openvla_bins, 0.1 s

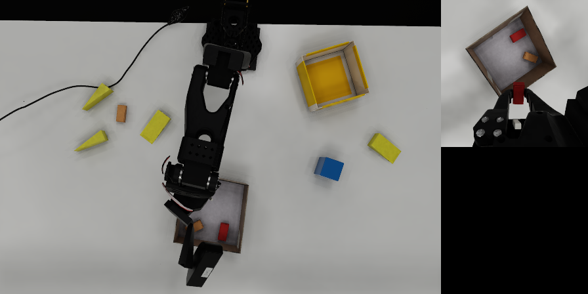R -37 75 626, -6 28 96, -64 73 -25, 15. Camera 738, 1 -2 -100

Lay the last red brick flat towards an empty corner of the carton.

139 132 133 129 127 109 0
